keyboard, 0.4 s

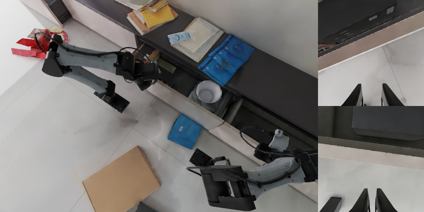R 453 684 23, 18 94 29, 90 -3 -44, 9. L -62 695 368, 23 92 31, 55 15 -82, 21. Camera 959, 0 95 31, 100 0 0

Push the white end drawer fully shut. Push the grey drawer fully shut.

R> d26 f29 s29 i2 e9 x9 L> d4 f39 s1 q1 j2 x20
